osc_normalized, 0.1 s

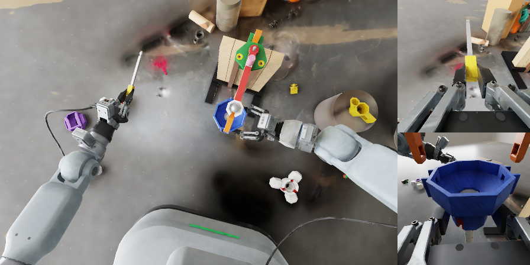R 394 35 260, 8 93 -35, 100 -8 2, 58. L 417 380 203, 92 -15 -37, -12 -99 11, 16. Camera 289 69 967, 5 7 -100, 23 -97 -5

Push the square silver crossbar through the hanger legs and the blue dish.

[0.000, 0.000, 0.000, 0.000, 0.000, 0.000, 0.66, -0.068, -0.041, 0.056, 0.008, -0.017, -0.084, 1.00]
